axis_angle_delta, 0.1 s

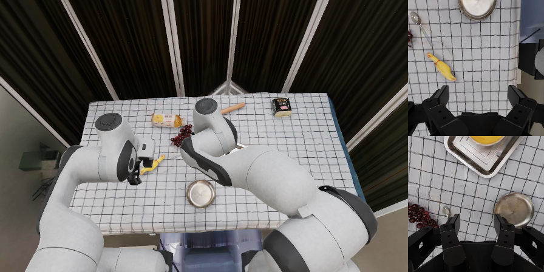R 440 2 217, 2 1 -100, -97 -24 -3, 50. L 323 246 287, -4 -1 -100, -100 1 4, 85. Camera 3 -6 1152, 47 2 -88, 0 -100 -2

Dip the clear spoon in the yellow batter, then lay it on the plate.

right position: 2.2 3.3 -2.9; rotation: -0.29 0.33 0.90 2.0; gripper: 4.1
